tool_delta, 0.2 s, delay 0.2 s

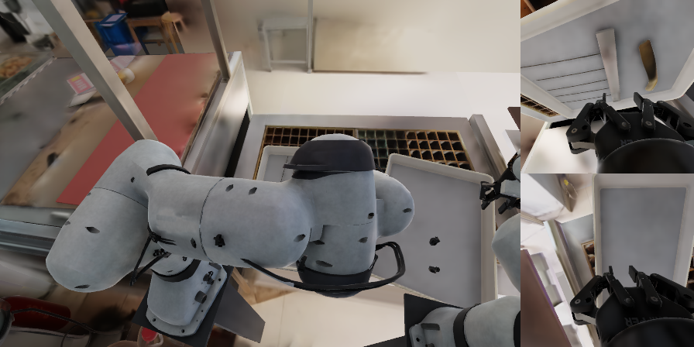R 658 818 407, -5 99 -14, -91 2 42, 42. L 64 862 536, -43 89 15, -43 -5 -90, 66. Camera 1012, -10 79 60, 99 13 0

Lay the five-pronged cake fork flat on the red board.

R501480498498502501499 L509490491498496488499
